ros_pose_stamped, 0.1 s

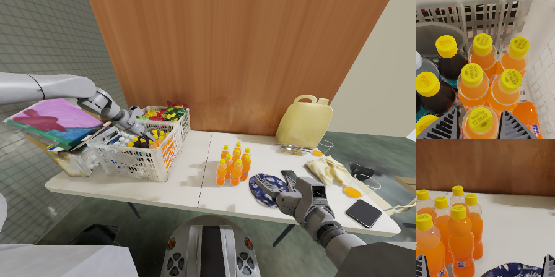R 212 -252 184, 93 2 -37, 1 -100 -1, 119. L 501 375 193, 51 -17 -85, -32 -95 0, 45. Base. Camera -117 23 600, 84 -1 -55, -1 -100 1
right_pose: {position: {x: 0.2125, y: -0.2520, z: 0.1841}, orientation: {x: -0.827, y: -0.003, z: -0.562, w: 0.008}}
right_gripper: {position: 0.1190}
left_pose: {position: {x: 0.5008, y: 0.3748, z: 0.1932}, orientation: {x: 0.948, y: -0.155, z: 0.274, w: 0.044}}
left_gripper: {position: 0.0449}
base: {forward: 0.0000, left: 0.0000, turn_left: 0.000}

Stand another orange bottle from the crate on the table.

right_pose: {position: {x: 0.2125, y: -0.2520, z: 0.1840}, orientation: {x: -0.827, y: -0.003, z: -0.562, w: 0.008}}
left_pose: {position: {x: 0.5013, y: 0.3741, z: 0.1885}, orientation: {x: 0.948, y: -0.155, z: 0.275, w: 0.045}}
left_gripper: {position: 0.0458}
